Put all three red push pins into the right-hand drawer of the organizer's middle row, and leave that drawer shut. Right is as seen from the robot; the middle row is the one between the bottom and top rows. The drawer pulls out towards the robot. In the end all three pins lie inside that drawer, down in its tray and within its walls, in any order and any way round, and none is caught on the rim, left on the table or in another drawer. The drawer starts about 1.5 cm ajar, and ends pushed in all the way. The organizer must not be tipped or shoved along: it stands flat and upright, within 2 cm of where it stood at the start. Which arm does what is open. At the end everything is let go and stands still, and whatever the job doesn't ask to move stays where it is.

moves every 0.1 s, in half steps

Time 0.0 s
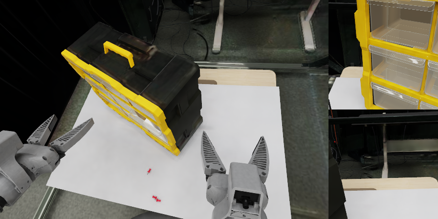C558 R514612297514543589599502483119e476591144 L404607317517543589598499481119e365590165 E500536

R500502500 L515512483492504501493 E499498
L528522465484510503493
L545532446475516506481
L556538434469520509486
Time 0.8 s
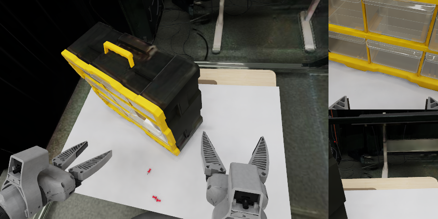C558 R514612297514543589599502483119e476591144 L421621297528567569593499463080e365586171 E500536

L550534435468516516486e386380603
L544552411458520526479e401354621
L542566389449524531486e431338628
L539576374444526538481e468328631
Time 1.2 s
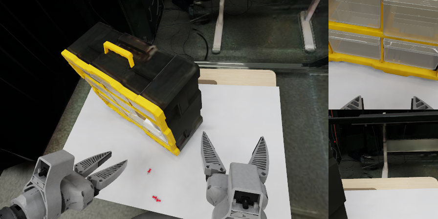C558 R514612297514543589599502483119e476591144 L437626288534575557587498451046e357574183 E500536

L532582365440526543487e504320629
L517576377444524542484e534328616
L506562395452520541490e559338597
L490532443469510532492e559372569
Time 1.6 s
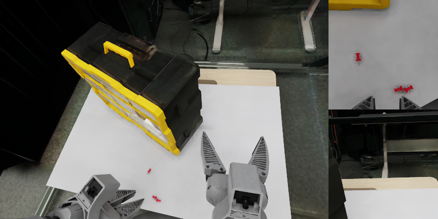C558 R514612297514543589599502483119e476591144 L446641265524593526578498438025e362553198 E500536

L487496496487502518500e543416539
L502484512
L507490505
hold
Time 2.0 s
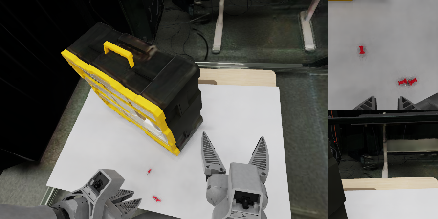C558 R514612297514543589599502483119e476591144 L446640266519595523578500438022e367544202 E500536

hold
hold
L491498495 B503496501
L484498489 B506493501
L477502486 B510489500
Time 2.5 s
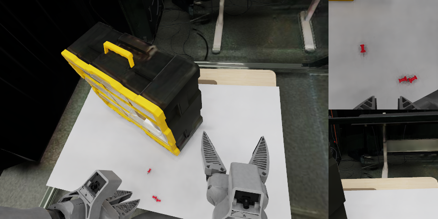C558 R514612297514543589599502483119e476591144 L444638265519595524578500437022e365545202 E500536

L477506484 B512486500
L477506486 B514484500
L477506486 B514484500
L475504486 B515484500
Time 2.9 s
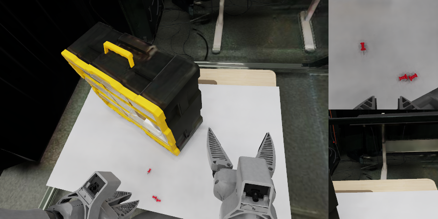C558 R518612299514543589599502483119e480591146 L444639264519595523578500437022e364548203 E500536

L475504484 B515484500
L475504486 B515484500
L475506486 B514484500
L475504486 B514484500
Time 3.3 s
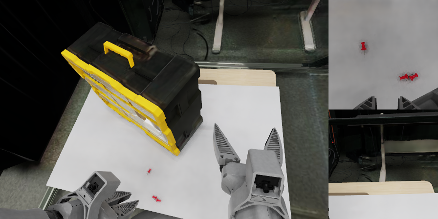C558 R522612302514543589599502483119e484591149 L444639264519595523578500437022e363550204 E500536

L477504486 B514484500
L477504486 B514484500
L476502488 B515483500
L475498494 B515483500
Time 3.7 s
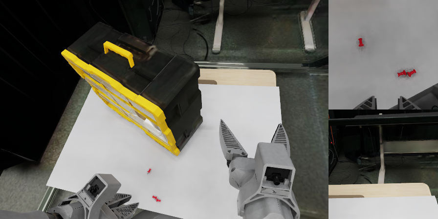C558 R526612305514543589599502483119e488591151 L444640263519596523578499437022e362549205 E500536

L475496494 B515483500
L476498492 B515484500
L476498492 B514484500
L478500490 B514484500
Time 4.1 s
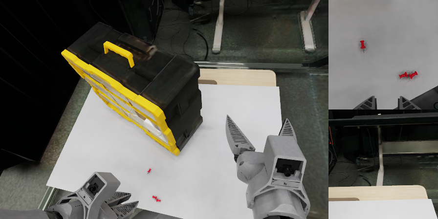C558 R530612307514543589599502483119e492591154 L444639264519595523578500437022e361547206 E500536

L478502488 B514484500
L477502486 B514484500
L475504486 B515484500
L476504488 B515484500
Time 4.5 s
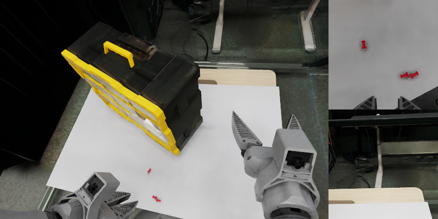C558 R534612310514543589599502483119e496591156 L443639264519595523578500437022e360547207 E500536

L477502486 B515484500
L477502486 B515483500
L486502492 B511487500
L495502497 B508491500
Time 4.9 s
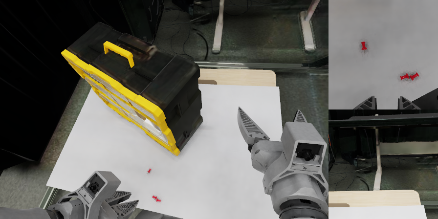C558 R537612312514543589599502483119e499591159 L444639265519595523578500437022e360546208 E500536

B505494500
hold
hold
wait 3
L501494508505490491500
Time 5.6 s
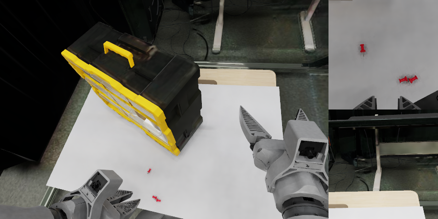C558 R538612313514543589599502483119e501591159 L445638266520595524579499438022e360547207 E500536

L501484520509480482500
L497482529511470472500
L498478533512464463500e425496442
L495484531509464460500e426490438
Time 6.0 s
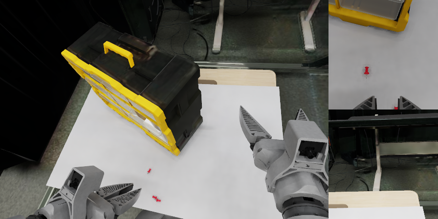C558 R538612313514543589599502483119e501591159 L447633272535586537588483456022e349549198 E500536

L491472544509462458500
L492476538505466457505
L493484532502468455505
L494484534500470451500
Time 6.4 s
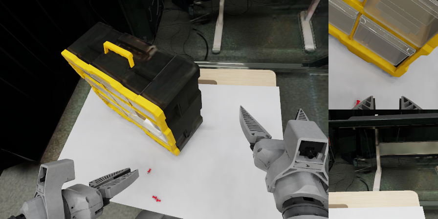C558 R538612313514543589599502483119e501591159 L448624281551569551586454477025e339550186 E500536

L495484531497474450500
L495484531495476450500
L496484533493478448500
L496484533491482447500
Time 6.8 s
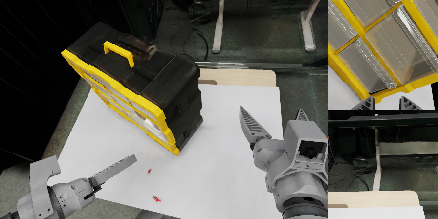C558 R538612313514543589599502483119e501591159 L448618289565548559564424491026e336553178 E500536

L498480535489484447500
L498478537489486445505
L501474538489490445505e525550494
L501480532488494451500
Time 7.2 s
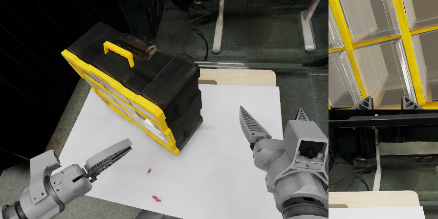C558 R538612313514543589599502483119e501591159 L448612297574525562531405502029e339561177 E500536

L506482525486496456500
L505484519491498469500
L505486515497500480500
L505490507498502490500
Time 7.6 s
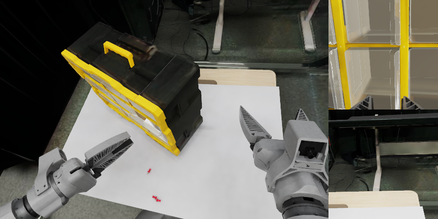C558 R538612313514543589599502483119e501591159 L448611300577514562512401508029e343565178 E500536

L505494503
L502494502
L502496502
L502496502
L502496502
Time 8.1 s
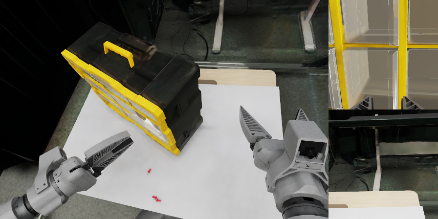C558 R538612313514543589599502483119e501591159 L448610300578514562511401508029e344565179 E500536

hold
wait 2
L513500518
L524502530
L524498534502502500500
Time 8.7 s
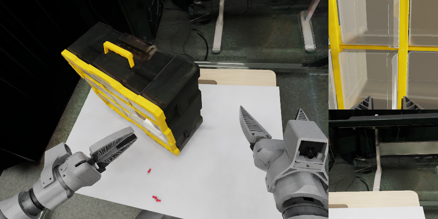C558 R538612313514543589599502483119e501591159 L451610304578513561510401509029e346566182 E500536

L519498529
L514496522
L511496516
L510500512
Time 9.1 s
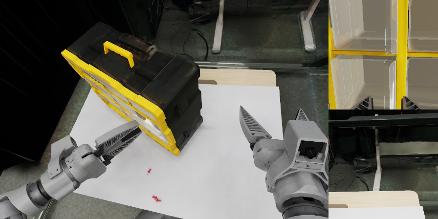C558 R538612313514543589599502483119e501591159 L454610308578513561510401508029e350567186 E500536

L510500512
L510502510
L508502511
L508502509
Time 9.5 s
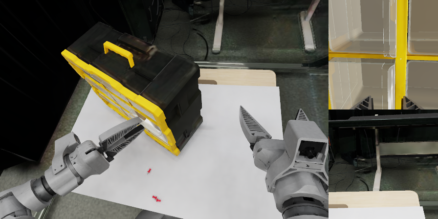C558 R538612313514543589599502483119e501591159 L456610310578513561510401508029e352567188 E500536

L505502507
L505502505
L503502504
hold
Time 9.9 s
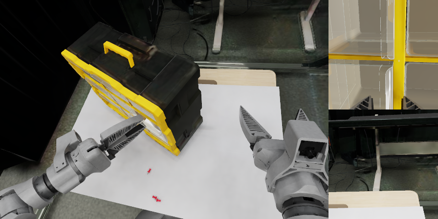C558 R538612313514543589599502483119e501591159 L456610311578512561509401508029e353567189 E500536

L500504500500502502478
L500504500500502502478
L500502500502500502494
hold
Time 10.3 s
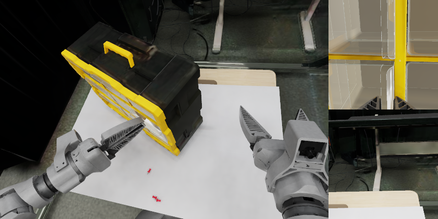C558 R538612313514543589599502483119e501591159 L457610311579513560510401508013e353567189 E500536

hold
hold
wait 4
L493502493
L485502484
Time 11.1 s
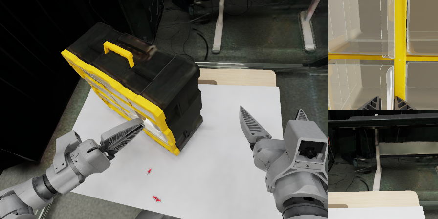C558 R538612313514543589599502483119e501591159 L456610310579513561510401507013e352567188 E500536

L477502473
L475502470
L475502472
L485502482
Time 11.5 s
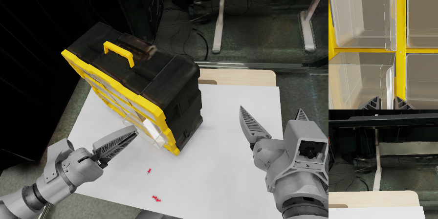C558 R538612313514543589599502483119e501591159 L452610305579513561511401507013e348566184 E500536

L487502486
L487502486
L487502486
L488502488
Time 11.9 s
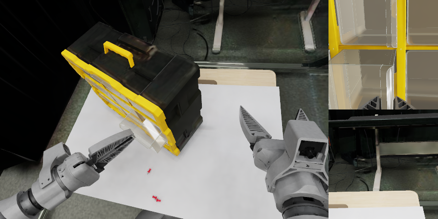C558 R538612313514543589599502483119e501591159 L450610302579512561511401507013e346566181 E500536

L490502490
L490502490
L490502490
L490502492
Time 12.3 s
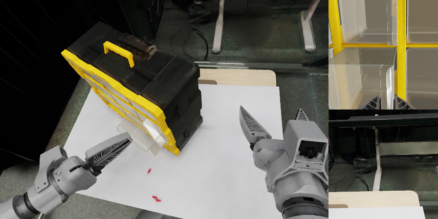C558 R538612313514543589599502483119e501591159 L448610300579512561510401507013e344565180 E500536

L495502497
hold
hold
hold
L498500500498500500518
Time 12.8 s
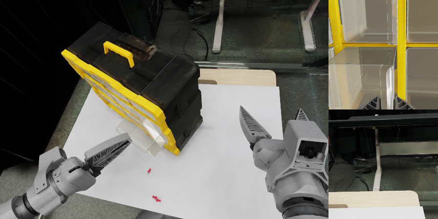C558 R538612313514543589599502483119e501591159 L448610300579513561511401507015e344565179 E500536

L498500500498500500518
L500498500500500500512
hold
hold
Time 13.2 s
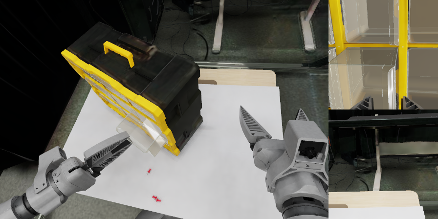C558 R538612313514543589599502483119e501591159 L448610300579513560511401507029e343564179 E500536

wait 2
L479502483501500508500
L458504467505502515500
L453520451508504535500
L462534446513506553500
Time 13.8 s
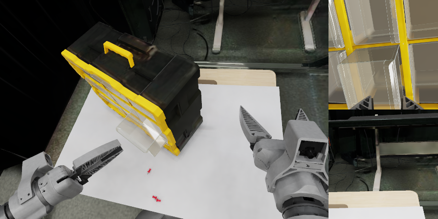C558 R538612313514543589599502483119e501591159 L441611293576523560528404502029e337558174 E500536

L481540450514508558500
L497542460512510559500
L506534466512514557500
L509530472512518557500e500486514
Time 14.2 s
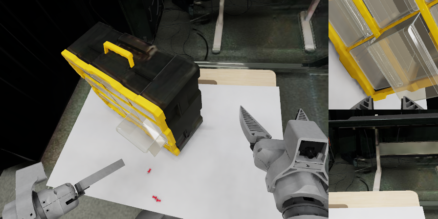C558 R538612313514543589599502483119e501591159 L440621285565550557565424491029e333550174 E500536

L510522476511520555500e508496525
L516522473507524554500
L516522475505528554496
L515512483507530552500
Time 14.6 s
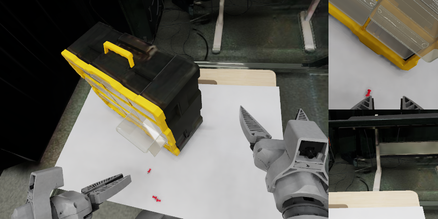C558 R538612313514543589599502483119e501591159 L441629278552570549585452478028e335549180 E500536

L516510485504532548500
L518512485500534549500
L514512489498536547500
L520508486495538541500
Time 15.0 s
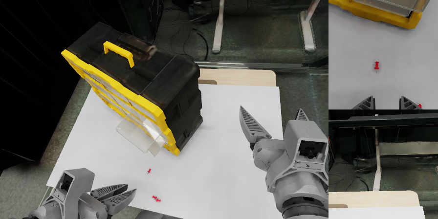C558 R538612313514543589599502483119e501591159 L443637270532588535588486454025e348549196 E500536

L519508491494536536500
L517506493493534530500e572452575
L514500498495524519500e552448556
L509482515500514512500
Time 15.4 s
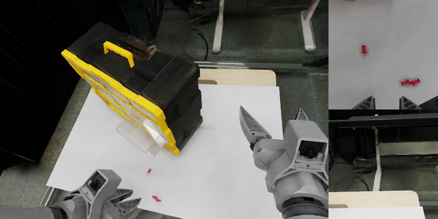C558 R538612313514543589599502483119e501591159 L445641266521595524578499438025e359543208 E500536

L506488509499506506500
L503494506
L499496504
hold
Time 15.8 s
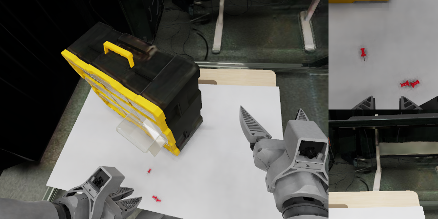C558 R538612313514543589599502483119e501591159 L445640267519595523577500437025e362542210 E500536

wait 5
L503510516504496497500
L505520530507492495500
L507532541509486492500
L509538543509484492500e500506500
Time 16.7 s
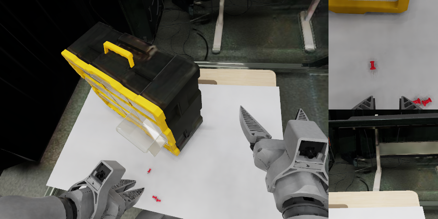C558 R538612313514543589599502483119e501591159 L446644273521593529581500442025e362544210 E500536

L509536539509486492500e502502502
L502508536509492494500
L501508528506492497500
L500518524506492497500
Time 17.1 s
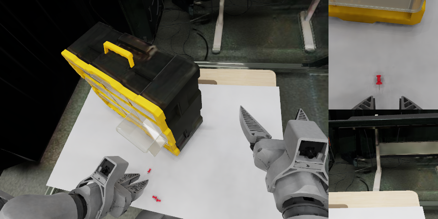C558 R538612313514543589599502483119e501591159 L447647280522591535585500447025e362544210 E500536

L502520522506494497500
L503518516504494497500
L502514514504494497500
L502512512
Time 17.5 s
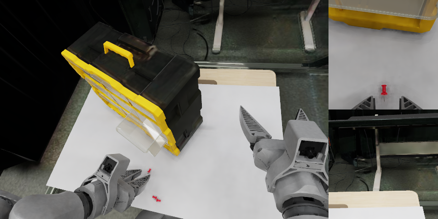C558 R538612313514543589599502483119e501591159 L448650283522590538587500450025e363547209 E500536

L502512512502496500500
L502510512504496499500
L502510512
L501510508502498498500
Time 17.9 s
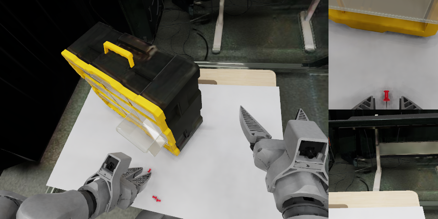C558 R538612313514543589599502483119e501591159 L448651285522589540588500452025e364548209 E500536

L501504504
L498504502
L496502503
hold
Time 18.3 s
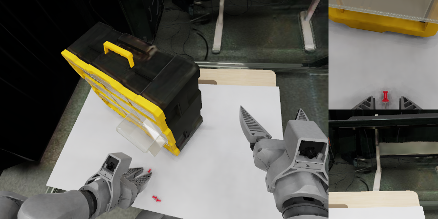C558 R538612313514543589599502483119e501591159 L449652285522589540588499452025e364548209 E500536

L499500504
hold
hold
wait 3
L503506506
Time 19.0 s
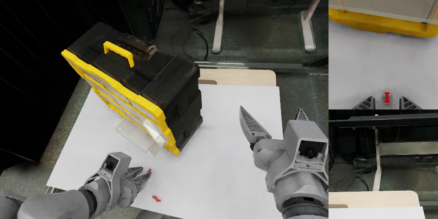C558 R538612313514543589599502483119e501591159 L448652286522589541588500453025e364548209 E500536

L504512510
L506512509
L505508507
L503506506
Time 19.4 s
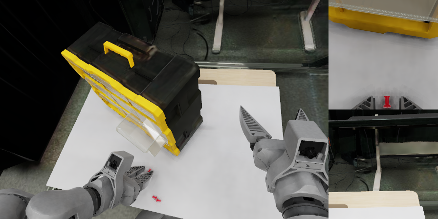C558 R538612313514543589599502483119e501591159 L449655287522589540588499453025e366549210 E500536

L500508502
L500506502
L502508500
L502510498
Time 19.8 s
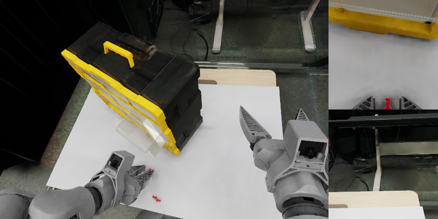C558 R538612313514543589599502483119e501591159 L449655288523588541588500453025e366549210 E500536

L500508498
L500506498
L500504498
L500504498
L500504498
hold
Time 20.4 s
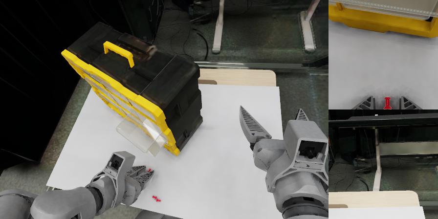C558 R538612313514543589599502483119e501591159 L449656288523588541588499453025e366549210 E500536

hold
hold
L500500500500500500482
L500500500500500500482
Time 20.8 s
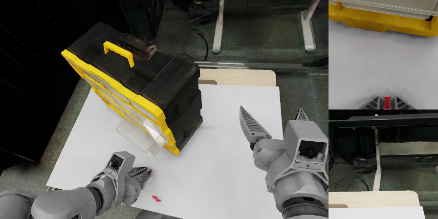C558 R538612313514543589599502483119e501591159 L449656288522588541588500453007e366549210 E500536

hold
L500500500500500502505
L500500500500500502505
hold
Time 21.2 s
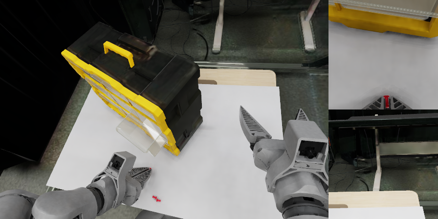C558 R538612313514543589599502483119e501591159 L450656288522588541588500453004e367550210 E500536

hold
hold
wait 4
L500500500500500500519
L500500500500500498519
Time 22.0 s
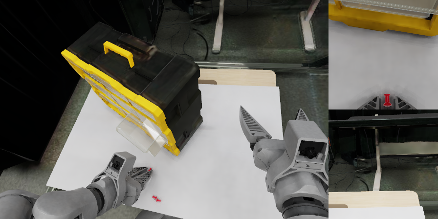C558 R538612313514543589599502483119e501591159 L449657288522589541588500452017e367550210 E500536

L500500500500500498510
hold
hold
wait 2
L500484502
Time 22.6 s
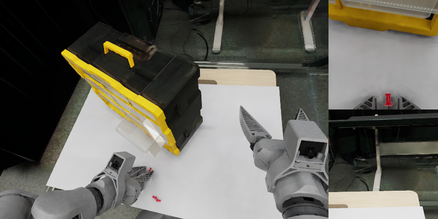C558 R538612313514543589599502483119e501591159 L449656288522589541588500453022e366549210 E500536

L500468500
L499474494
L497486492500498502500
L494494487
